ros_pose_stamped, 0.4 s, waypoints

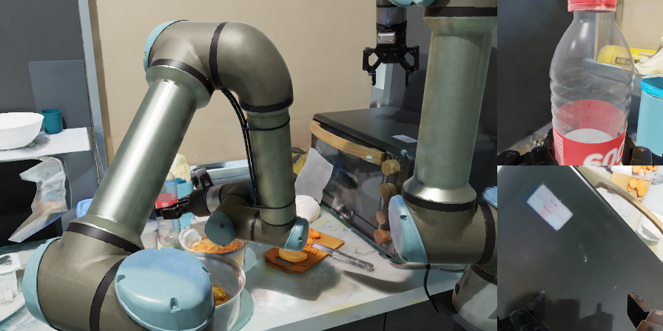R 536 -438 442, 9 -18 -98, 71 70 -6, 82. L 654 182 118, 73 60 -33, 64 -77 0, 60. Camera -465 371 645, 88 -34 -34, -36 -93 0
right_pose: {position: {x: 0.5364, y: -0.4381, z: 0.4417}, orientation: {x: 0.379, y: 0.920, z: -0.065, w: 0.078}}
right_gripper: {position: 0.0823}
left_pose: {position: {x: 0.6541, y: 0.1817, z: 0.1181}, orientation: {x: -0.769, y: -0.276, z: -0.543, w: 0.196}}
left_gripper: {position: 0.0601}

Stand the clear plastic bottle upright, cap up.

right_pose: {position: {x: 0.5363, y: -0.4382, z: 0.4414}, orientation: {x: 0.380, y: 0.920, z: -0.065, w: 0.078}}
left_pose: {position: {x: 0.6541, y: 0.1817, z: 0.1127}, orientation: {x: -0.769, y: -0.276, z: -0.543, w: 0.197}}
left_gripper: {position: 0.0206}
